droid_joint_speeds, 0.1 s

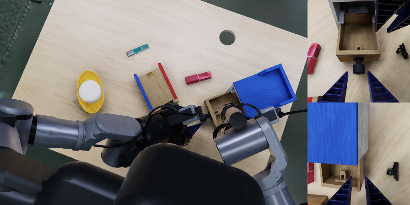R joints -17 -25 37 -108 -12 85 5, 312 -135 89, 30 -3 -95, -72 -66 -21, 23. L joints -25 32 -74 -93 -26 27 27, 296 -41 65, 52 -60 -60, -75 -66 0, 35. Camera 118 24 1226, 15 6 -99, 35 -94 0

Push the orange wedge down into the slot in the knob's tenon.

[0.00, 0.01, 0.01, 0.00, 0.01, 0.00, 0.00, 0.77, -0.01, 0.00, 0.00, 0.02, 0.01, 0.00, 0.00, 0.65]
